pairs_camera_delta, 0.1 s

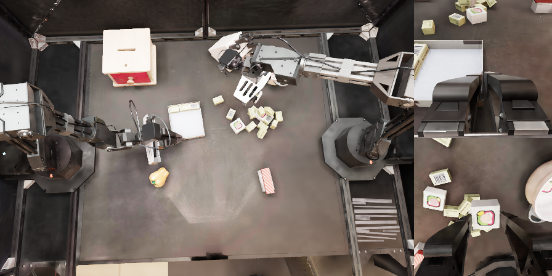R 143 -140 866, 9 20 98, 58 -81 11, 36. L -90 1 911, 89 -4 45, 15 96 -22, 1. Camera 917, 0 -22 -98

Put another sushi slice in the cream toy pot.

R: position x=+26 y=-19 z=+4 rotation rx=+1.5 ry=-2.4 rz=-10.2 grip=-11 | L: position x=+0 y=+0 z=+0 grip=-1
